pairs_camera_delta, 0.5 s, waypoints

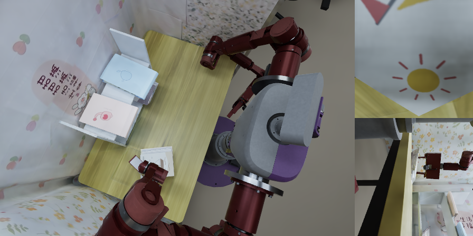R 313 -27 1062, -64 75 -18, 0 -23 -97, 92. L -170 294 979, -14 36 92, 74 66 -15, 92. Camera 1043, 0 -23 -97

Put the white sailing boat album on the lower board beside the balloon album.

R: position x=+0 y=+0 z=+0 grip=-1 | L: position x=+22 y=-22 z=+7 rotation rx=+1.3 ry=+1.3 rz=+0.8
